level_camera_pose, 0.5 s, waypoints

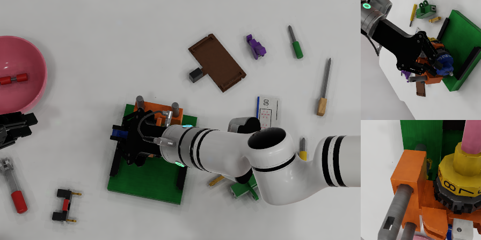R -100 935 272, -66 69 31, -20 24 -95, 13. L -238 884 269, 73 53 43, -45 85 -27, 29. Camera 1035, 0 95 30, 100 0 0
R475734318434569531480524405013 L440721317573553543455585473029

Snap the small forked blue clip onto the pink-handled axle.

R475736318434569531480524405000 L440721317573553543455585473027
